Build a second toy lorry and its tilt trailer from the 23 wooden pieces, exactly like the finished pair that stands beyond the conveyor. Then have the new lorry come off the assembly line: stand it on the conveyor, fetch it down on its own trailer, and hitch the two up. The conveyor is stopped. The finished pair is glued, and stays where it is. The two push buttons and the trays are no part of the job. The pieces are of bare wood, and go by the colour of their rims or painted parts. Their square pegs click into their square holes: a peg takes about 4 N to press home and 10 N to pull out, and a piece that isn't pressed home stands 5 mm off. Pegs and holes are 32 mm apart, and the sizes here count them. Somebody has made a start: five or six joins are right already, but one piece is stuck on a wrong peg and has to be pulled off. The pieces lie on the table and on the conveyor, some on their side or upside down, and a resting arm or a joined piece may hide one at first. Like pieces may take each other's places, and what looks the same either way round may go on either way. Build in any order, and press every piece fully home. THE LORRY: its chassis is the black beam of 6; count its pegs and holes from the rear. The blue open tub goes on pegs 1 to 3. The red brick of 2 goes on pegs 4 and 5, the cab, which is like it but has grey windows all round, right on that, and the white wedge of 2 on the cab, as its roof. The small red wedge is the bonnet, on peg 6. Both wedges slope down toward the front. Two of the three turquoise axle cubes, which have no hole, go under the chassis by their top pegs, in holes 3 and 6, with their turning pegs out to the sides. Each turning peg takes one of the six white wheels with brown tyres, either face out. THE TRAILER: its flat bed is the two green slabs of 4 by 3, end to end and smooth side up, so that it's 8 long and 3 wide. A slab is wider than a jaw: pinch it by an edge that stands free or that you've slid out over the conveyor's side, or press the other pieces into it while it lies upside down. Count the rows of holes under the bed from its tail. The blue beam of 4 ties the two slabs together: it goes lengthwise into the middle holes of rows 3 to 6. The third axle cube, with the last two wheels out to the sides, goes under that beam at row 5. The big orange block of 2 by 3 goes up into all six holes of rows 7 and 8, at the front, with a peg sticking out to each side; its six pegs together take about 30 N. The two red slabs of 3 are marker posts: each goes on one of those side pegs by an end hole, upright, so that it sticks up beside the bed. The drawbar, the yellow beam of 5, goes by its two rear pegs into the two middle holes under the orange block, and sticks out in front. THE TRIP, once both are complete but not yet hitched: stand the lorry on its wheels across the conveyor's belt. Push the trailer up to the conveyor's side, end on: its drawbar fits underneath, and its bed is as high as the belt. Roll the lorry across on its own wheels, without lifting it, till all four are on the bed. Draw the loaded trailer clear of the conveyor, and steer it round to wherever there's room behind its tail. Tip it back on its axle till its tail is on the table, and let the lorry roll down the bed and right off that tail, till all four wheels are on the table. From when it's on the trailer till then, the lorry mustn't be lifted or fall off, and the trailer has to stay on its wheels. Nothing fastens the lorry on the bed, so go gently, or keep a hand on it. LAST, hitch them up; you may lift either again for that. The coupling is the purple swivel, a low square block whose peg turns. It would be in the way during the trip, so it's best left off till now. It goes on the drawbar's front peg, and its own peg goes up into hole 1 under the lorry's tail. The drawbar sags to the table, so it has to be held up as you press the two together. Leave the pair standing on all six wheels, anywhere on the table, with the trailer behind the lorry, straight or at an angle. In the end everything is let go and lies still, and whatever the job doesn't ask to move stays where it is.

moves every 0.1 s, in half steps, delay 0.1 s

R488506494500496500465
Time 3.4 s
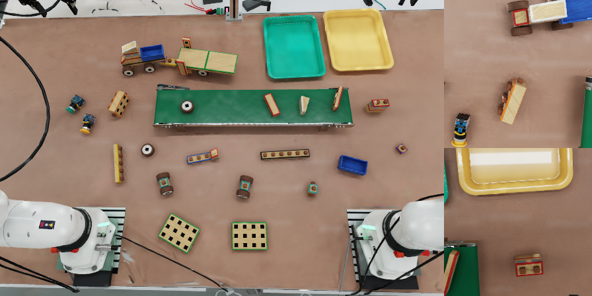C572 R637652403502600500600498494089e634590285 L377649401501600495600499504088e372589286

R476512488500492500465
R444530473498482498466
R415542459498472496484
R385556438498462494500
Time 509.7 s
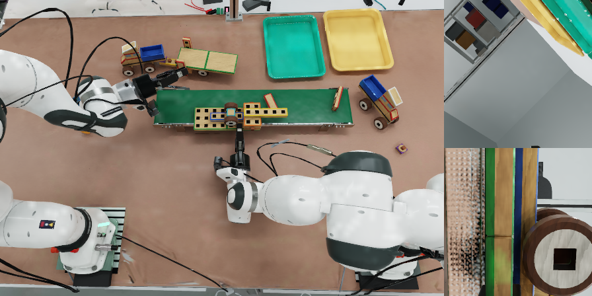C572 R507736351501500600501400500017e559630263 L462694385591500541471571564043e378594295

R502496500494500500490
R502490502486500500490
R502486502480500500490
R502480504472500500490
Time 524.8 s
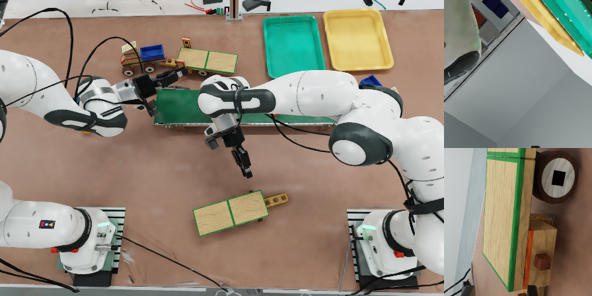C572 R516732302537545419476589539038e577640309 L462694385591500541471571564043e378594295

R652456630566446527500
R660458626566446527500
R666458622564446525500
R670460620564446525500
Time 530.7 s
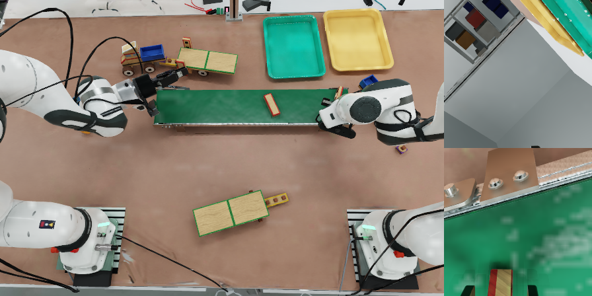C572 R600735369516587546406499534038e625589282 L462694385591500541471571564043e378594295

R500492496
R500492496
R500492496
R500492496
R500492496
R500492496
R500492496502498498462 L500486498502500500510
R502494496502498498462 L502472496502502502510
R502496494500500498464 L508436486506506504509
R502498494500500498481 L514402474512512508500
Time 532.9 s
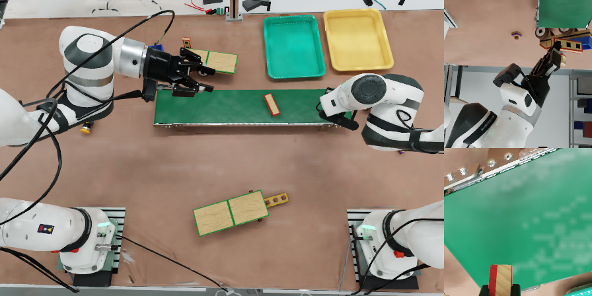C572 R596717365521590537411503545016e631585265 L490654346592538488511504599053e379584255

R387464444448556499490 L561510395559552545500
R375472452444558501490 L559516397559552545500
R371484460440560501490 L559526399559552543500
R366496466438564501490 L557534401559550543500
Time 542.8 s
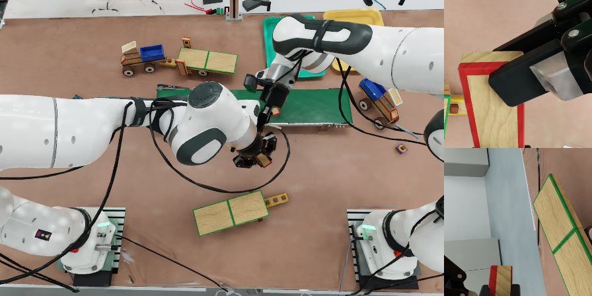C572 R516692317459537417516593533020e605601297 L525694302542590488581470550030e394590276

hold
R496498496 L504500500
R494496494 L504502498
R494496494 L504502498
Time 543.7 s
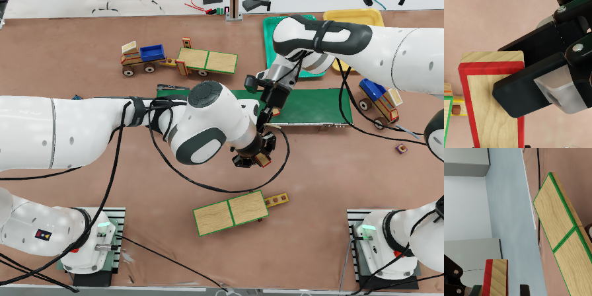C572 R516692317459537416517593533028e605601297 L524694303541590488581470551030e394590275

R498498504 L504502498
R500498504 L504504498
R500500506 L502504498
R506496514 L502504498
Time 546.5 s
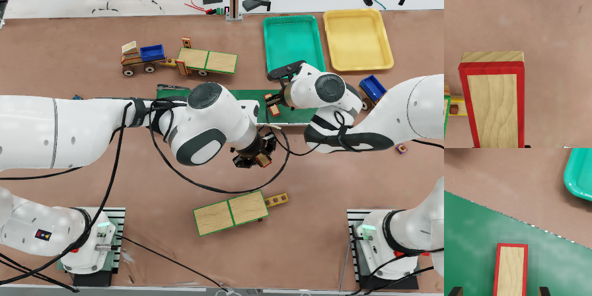C572 R539721370480588544593503536054e606592277 L525694303542590488581469550030e394590275

R498514522506506496500
R500508522506504498500
R502506520506504498500
R504508518504504498500
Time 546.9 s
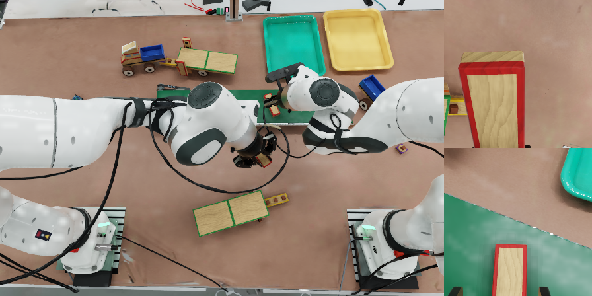C572 R539722371481587545593502535054e603592276 L525694303542590488581469550030e394590275

R502508514
R498508510
R498506506
R498502504
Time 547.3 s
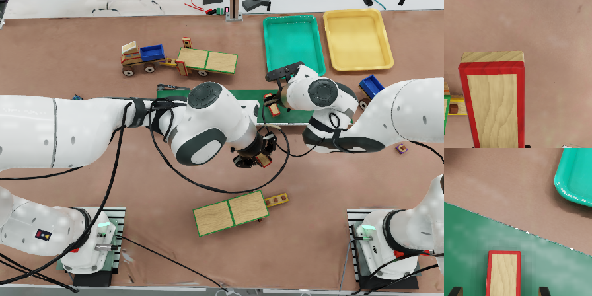C572 R539723373483587546594501534054e601593276 L525694303542590488581469550030e394590275

hold
hold
R502496498
R502498496
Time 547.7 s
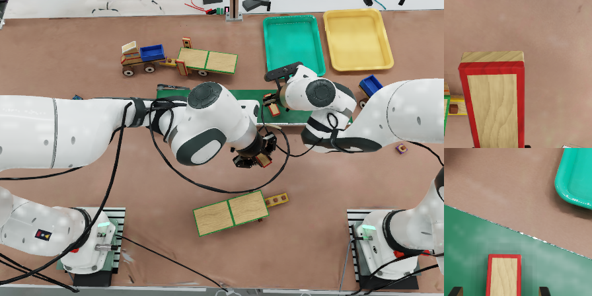C572 R539723374483587547594500534054e600594276 L525694303542590488581469550030e394590275

R502498496
R502498496
R502498496
R502498496
R502498496
R502504500
R500510502
R496524510
R494538518
R490552526
R488562536
R485562538
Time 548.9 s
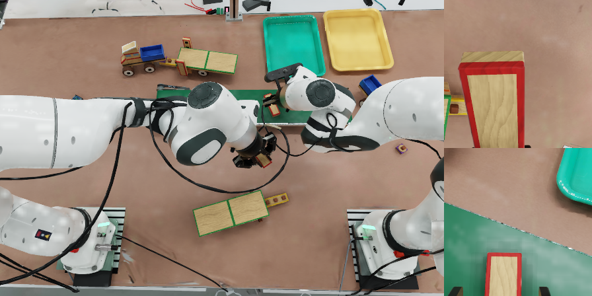C572 R539726374482587546594501534054e599595279 L525694302542590488581469550030e394590275

R484558536
R484548532
R486538526
R488526520
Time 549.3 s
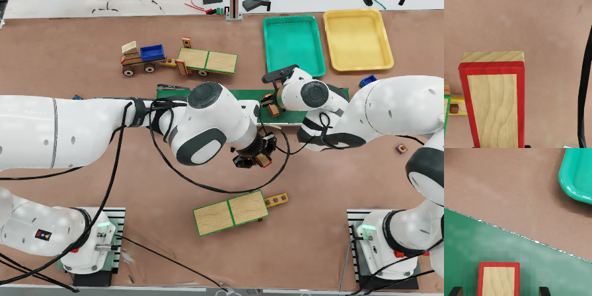C572 R538733378483587546594500534054e594599283 L525694302542590488581469550030e394590275

R490520516
R492514514
R492512512
R494512510
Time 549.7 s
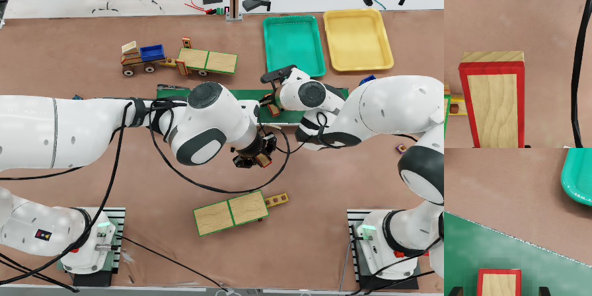C572 R537734379483587547594500534054e592601284 L525694302542590488581469550030e394590275

R494514508
R494514508
R496512508
R496510508
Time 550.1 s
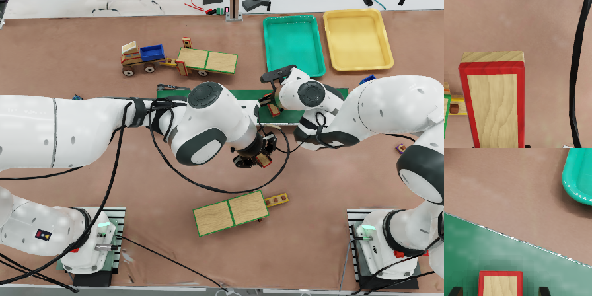C572 R537735379483587546594501534054e592601284 L525694302542590488581469550030e394590275

R498506506
hold
hold
R500496498
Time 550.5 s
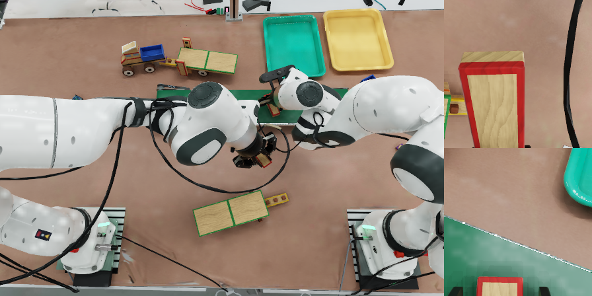C572 R536736380483587547594500534054e590603285 L525694302542590488581469550030e394590275

R502496498
R502496496
R502496496
R502496496
R502496496
R502496496
R502496496
R502496496500500500460 L500500492506500502490
R502496496500500500460 L500502484512500506490
R502496496500500500460 L503506462526500516490
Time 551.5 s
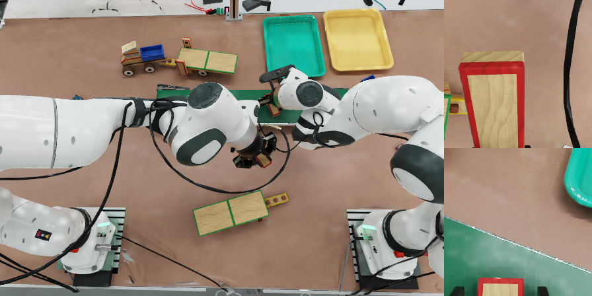C572 R536736380483587547594500534043e590603285 L525694302542590488581469550030e394590275

R502496496500500500465 L503508446538498527490
R502496496500500500469 L505510422552498537490
R502494496500500500469 L507510406561498543490
R502486496500500500469 L511516400567496543490
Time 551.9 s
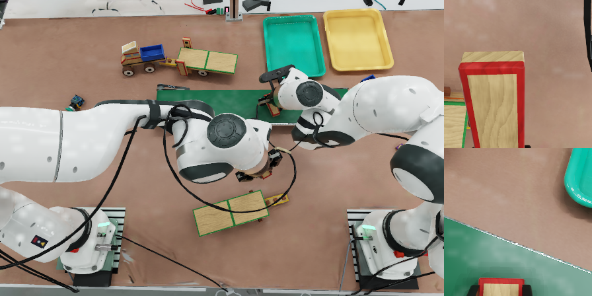C572 R536736380483587547594500534031e590603285 L524697292527596505587474542030e398590272

R502476496 L519524400567496543490
R502460490496500500490 L525544402567498543490
R502448484492500498490 L533560406567498543490
R497446456478500492490 L541586409565498541490
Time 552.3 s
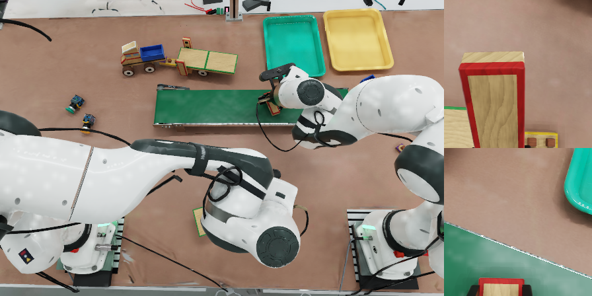C572 R536733381482586547594501534031e593601284 L522699274502592540593484532030e410596268

R489448432464500490490 L545604409565498539490
R475464398446500485490 L547624415562498535490
R466476378432498481490 L545636421558498533490
R458494365424498477490 L545646437550496525490
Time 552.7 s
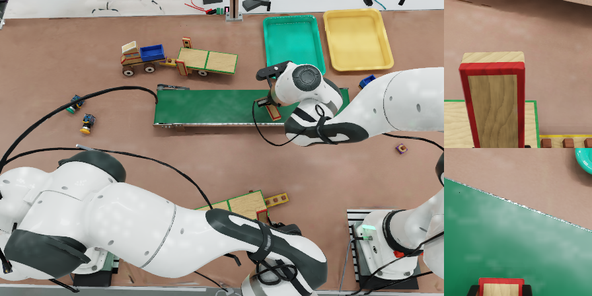C572 R534728369488595529594502533031e602595283 L523714258482572567596499527030e434617258

R450508363420500475490 L543648453542496519490
R446520365418500475490 L540636473532496508490
R442530371416500475490 L538618487524496504490
R438540377414502473490 L538580499514498500490
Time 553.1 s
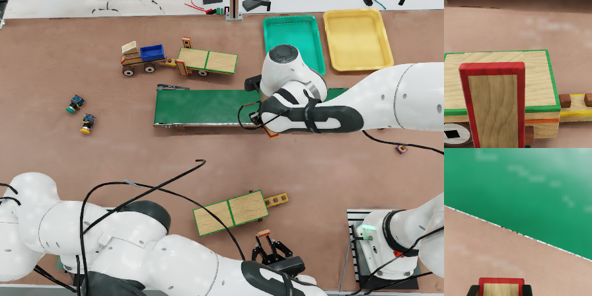C572 R530724343501599487594504533031e602595283 L523739249473554580596507528030e447647241

R436546381414502473490 L538548505510500496490
R434548381412502473490 L536512508506502494490
R432546379412502473490 L534490508506502492490
R435542389418502475490 L530478506506504492490
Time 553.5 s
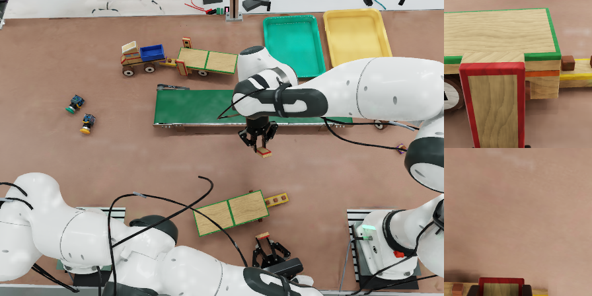C572 R523726320513583446595505531031e592605291 L524750248470551580595508530030e448663235

R439538401424502477490 L528476506506504492490
R451530429442504479490 L524480504508506494490
R461522455458506483490e453608549 L522482504508506494490
R472512484474506488490 L518486502506506496490
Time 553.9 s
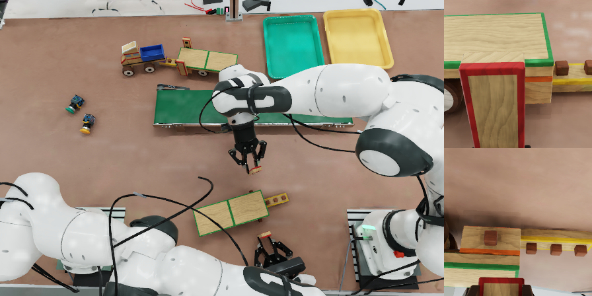C572 R517730302522558421595507531031e581621301 L526749249471551581595507530030e448663235

R480504500486506492490 L512494502504504496490
R486500508494504492490 L506498502
R488500510496506492490 L502502504
R492502508496506492490 L502502504
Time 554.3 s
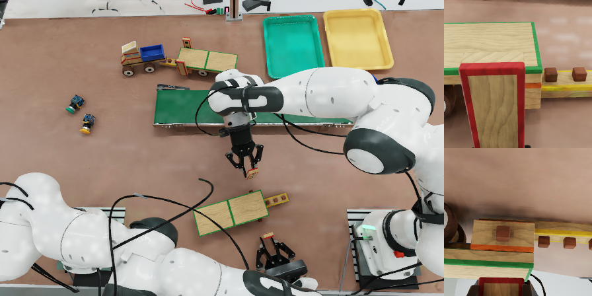C572 R515731300522552417595508530031e579627303 L528747249473550582596505528031e448663234

R494506506496506492490
R494508506496504494490
R496510506
R496508504
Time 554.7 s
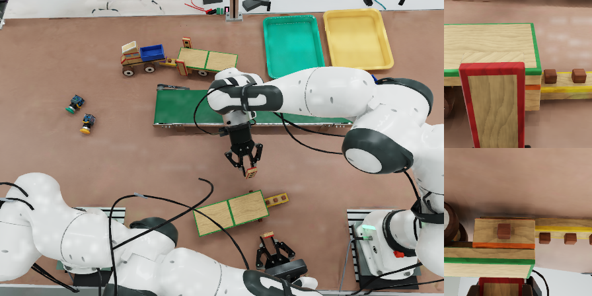C572 R515731301522551417596505529031e578628304 L528747249473550583596505528031e448664234

R496504500
R496498498
R498494496
R498492498
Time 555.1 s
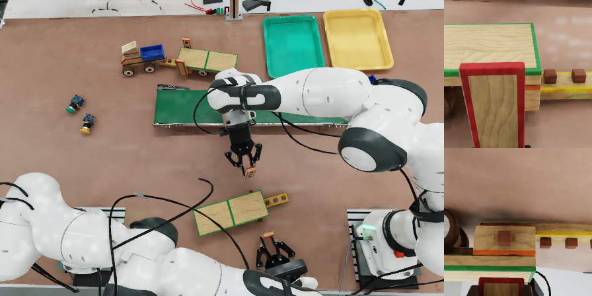C572 R514732302522549416596505528031e578631305 L528747249473550583596505528031e448664234

R502494498
R504496500
R506498500
R506498500
R506498498
R504498498
R504498498
R504502496 L498502504
R504506496 L496502508
R504516492 L494500518
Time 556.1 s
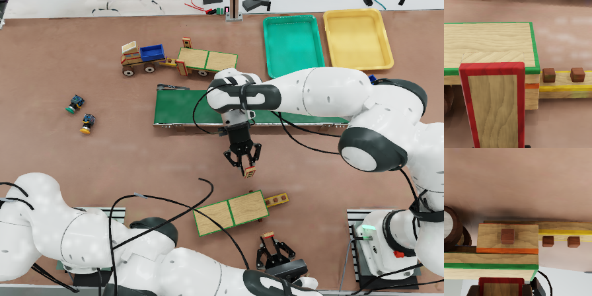C572 R513732302522549416596505528031e578631305 L528747249474550583596504528031e448664234

R506526488 L490500528
R504540484 L486500534
R502552482 L481496538
R500562480 L482490532
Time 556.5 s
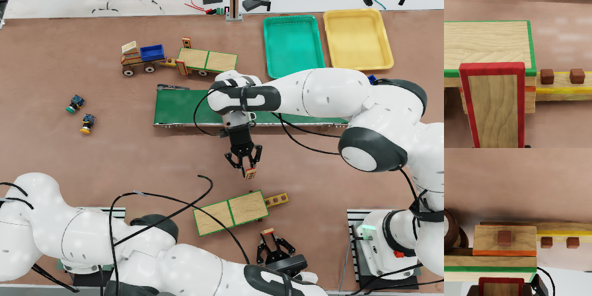C572 R514733300522549415596504528031e578631305 L529749252473551582596505529031e449663236

R498570480 L482484528
R498572480 L482480520
R498570482 L482480514
R498562482 L482482510
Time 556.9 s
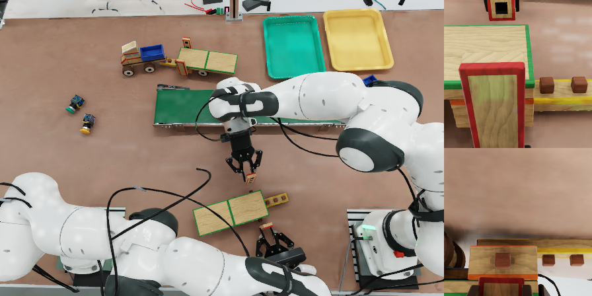C572 R515740297522549415596503527031e577632305 L528749256473551582596505529031e449661239

R498552482 L482484508
R498540484 L484486506
R498530484502498506490 L484488506
R498524486502498506490 L486488504
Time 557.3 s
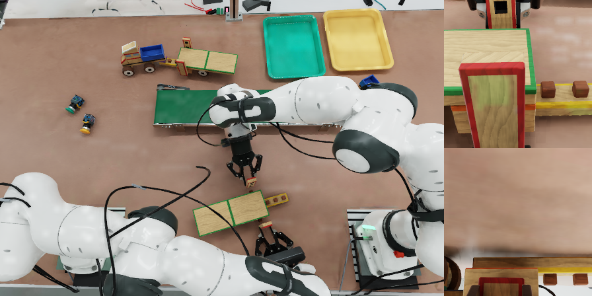C572 R516745295522548415596503527031e576634305 L527749257473551582596505529031e449658240

R498520486 L486488504
R498516488 L486490504
R498514490 L484496502
R496514492 L482506500502502506490
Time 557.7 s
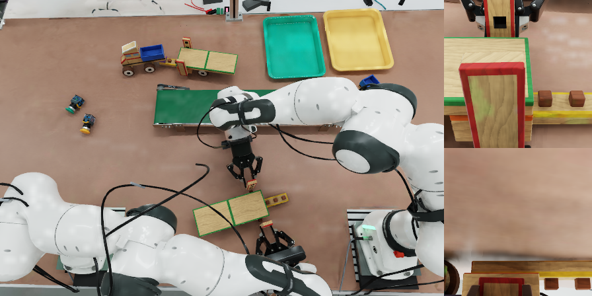C572 R516746293523548415596503527031e576634305 L528746258474551582596503529031e449656241

R496512494 L482514498502502506490
R496512496 L488516496
R496512496 L494512496
R498510496 L500506498
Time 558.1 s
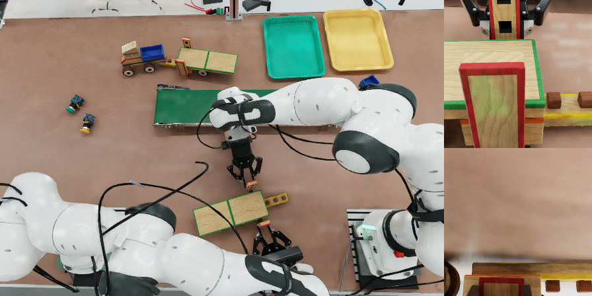C572 R516747293522549415596504527031e576634305 L525747258474550583596505528031e449654241

R500506498 L504502498
L504502498
L504502498
R502498504 L504502498
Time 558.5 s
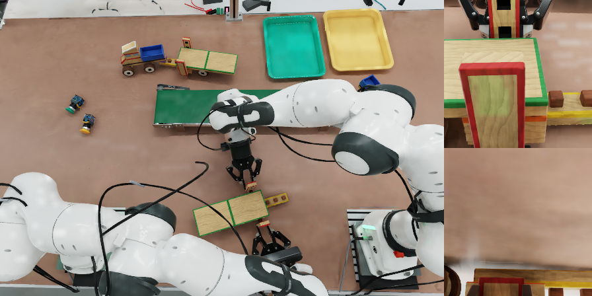C572 R515748292522549416596505528031e575634304 L525747258474549583596505528031e449654241

R502496502 L504502498
L504502498
L504502498
L504502498
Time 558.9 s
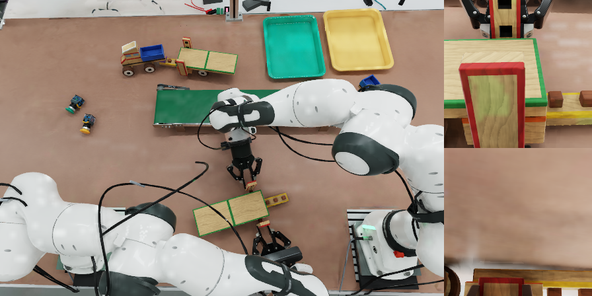C572 R515748293522550416596505528031e575634304 L525747258474550583596505528031e449654241

L502504498
L500504498
hold
hold
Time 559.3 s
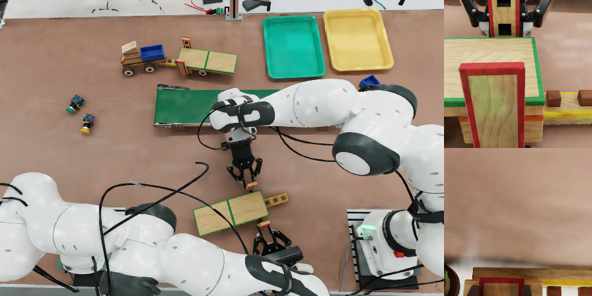C572 R516747292522550416596505528031e575634304 L526747258474550582596504528031e449655241

hold
L500496502
L500496502
L498496502
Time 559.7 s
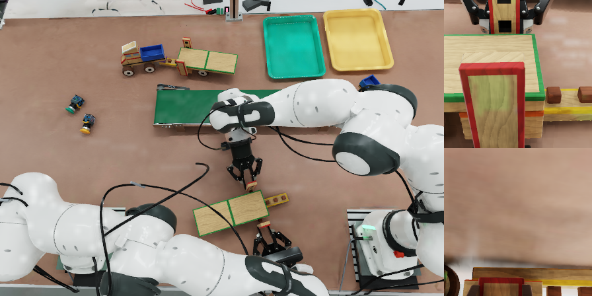C572 R516747292522550416596505528031e575634304 L526748257474550582596504528031e449656241

L498496502
L498496500
hold
hold
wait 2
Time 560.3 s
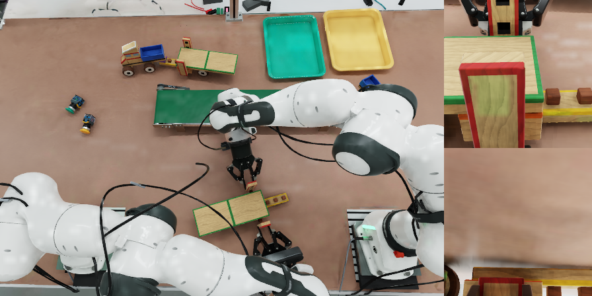C572 R516747292522550416596505528031e575634304 L526747257474550583596505528031e449656241

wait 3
R500502496 L498500504
R500502492 L496498508
R502502488 L494498512
R502502486 L494500514
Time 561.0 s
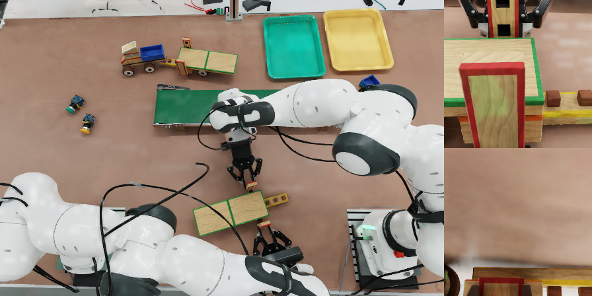C572 R516747292522550416596505528031e575634304 L526747258473549583596505528031e449656241

R504502486 L492500514
R504500486 L492500514
R502500490 L492500512
R502500492 L492500510
